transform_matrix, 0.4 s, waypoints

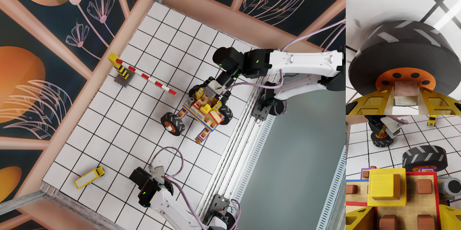R 271 -98 214, 22 83 -51, 97 -26 0, 63. L 266 306 57, -15 20 -97, -80 -60 0, 20. Camera 302 123 924, 8 -16 -98, -89 -46 0
right matrix: 0.135 0.967 0.218 0.271 0.495 -0.256 0.830 -0.098 0.858 -0.005 -0.513 0.214; gripper: 0.063
left matrix: 0.582 -0.799 -0.153 0.266 -0.773 -0.601 0.201 0.306 -0.253 0.001 -0.968 0.057; gripper: 0.020

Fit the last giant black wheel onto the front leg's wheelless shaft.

right matrix: 0.223 0.954 0.202 0.266 0.561 -0.295 0.774 -0.109 0.797 -0.060 -0.601 0.187; gripper: 0.051
left matrix: 0.390 -0.901 -0.191 0.238 -0.919 -0.366 -0.146 0.244 0.062 0.232 -0.971 0.134; gripper: 0.007
